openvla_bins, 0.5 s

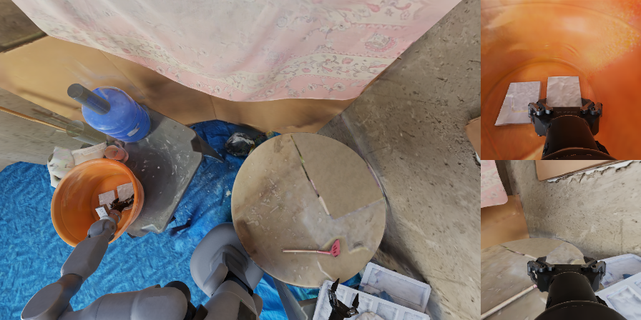R 490 568 895, 58 -71 40, 79 61 -7, 102. L -671 211 1171, -14 -38 91, 96 -26 4, 94. Camera 1198, -1 -17 -98

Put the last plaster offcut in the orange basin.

128 128 128 128 128 128 255 128 128 128 128 128 128 255
